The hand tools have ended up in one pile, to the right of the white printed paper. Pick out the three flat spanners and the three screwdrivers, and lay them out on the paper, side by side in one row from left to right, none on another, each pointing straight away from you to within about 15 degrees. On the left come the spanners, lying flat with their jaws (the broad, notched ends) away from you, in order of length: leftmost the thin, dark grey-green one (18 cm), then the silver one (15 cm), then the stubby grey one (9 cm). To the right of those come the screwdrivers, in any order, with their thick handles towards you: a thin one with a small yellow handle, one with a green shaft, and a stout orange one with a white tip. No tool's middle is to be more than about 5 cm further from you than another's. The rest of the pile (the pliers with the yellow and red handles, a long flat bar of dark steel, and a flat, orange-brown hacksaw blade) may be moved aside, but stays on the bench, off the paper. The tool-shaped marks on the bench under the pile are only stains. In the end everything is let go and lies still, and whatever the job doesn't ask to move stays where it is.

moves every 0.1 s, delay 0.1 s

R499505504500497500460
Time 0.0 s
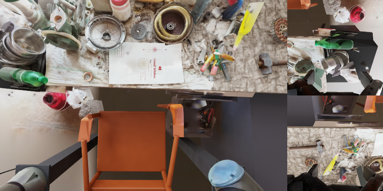C585 R620554250501588547400499502087 L349557251499589545400498502087

R497511509499493500460
R494526522498484500460
R492537531497478500471
R488552542496469499487
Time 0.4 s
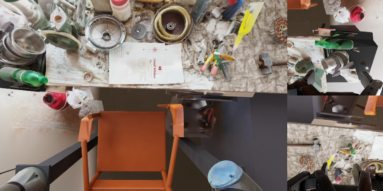C585 R619558253497589546400500494053 L349557251499589545400498502087

R486558547496465499495
R485564551496462498500
R486564552496462498500
R486563552496462497500
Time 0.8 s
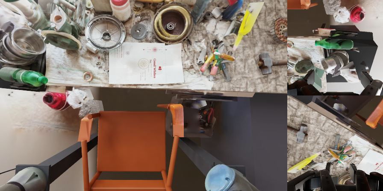C585 R615578270480591536411499453039 L349557251499589545400498502087

R486562552497462496500
R486562551497462496500
R487562551498462496500
R489556546498466496500
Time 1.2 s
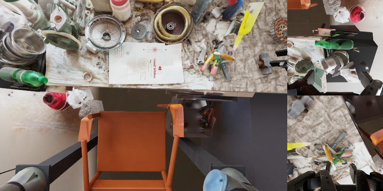C585 R609604291470594518449500414039 L349557251499589545400498502087

R490549541499471496500
R493533528500480497500
R495523519500487499500
R498510508500494500500
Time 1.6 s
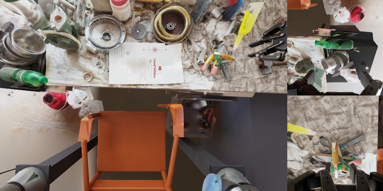C585 R606620304470595506480500402039 L349557251499589545400498502087

R499504504
hold
hold
hold
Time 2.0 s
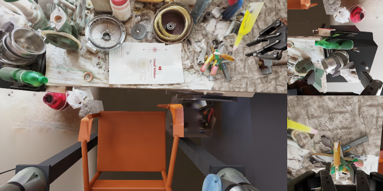C585 R605622305470595505484500401039 L349557251499589545400498502087

R501509501
R501518502
R500539503
R499552504500498500500
R495555503
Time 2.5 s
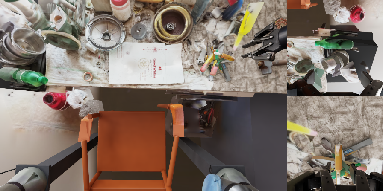C585 R606630307470595505484500401039 L349557251499589545400498502087

R492547502
R492532500
R494521500
R497509500
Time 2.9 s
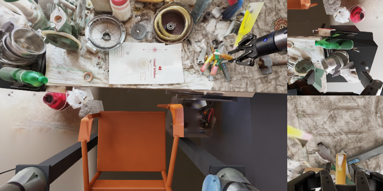C585 R604645307470595505486500401039 L349557251499589545400498502087

R498505500
R499502499500500500460
R499502499500500500460
R500501499500500500461
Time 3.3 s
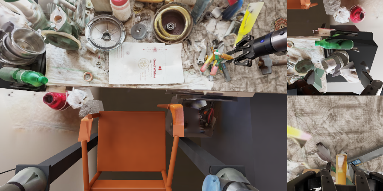C585 R603647308470595505486500401038 L349557251499589545400498502087

R500501500500500500478
R500500500499500500480
R500500500499500500480
R502495499500500500480
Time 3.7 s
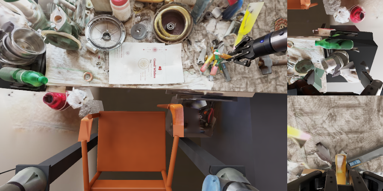C585 R603647307470595504486500401020 L349557251499589545400498502087

R503491500
R502480500
R500473500
R499462501
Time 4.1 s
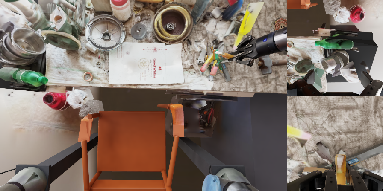C585 R603643307470595504486500401020 L349557251499589545400498502087

R498456501
R498463501
R499474501
R500489501
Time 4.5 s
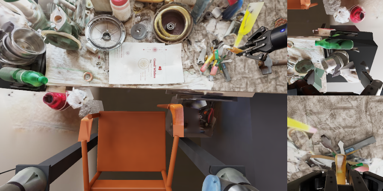C585 R603630307470595504486500401020 L349557251499589545400498502087

R500493501
R500498501
R500498501
R500498501
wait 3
R493499499500503499490
R487499498499506499490
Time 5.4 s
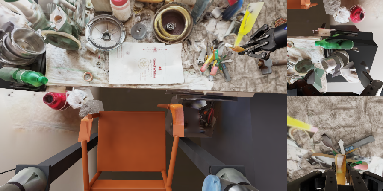C585 R603628307470595505486500401020 L349557251499589545400498502087

R470500495499514497490
R458501493499520496490
R438501490498528494490
R430501488497532494490
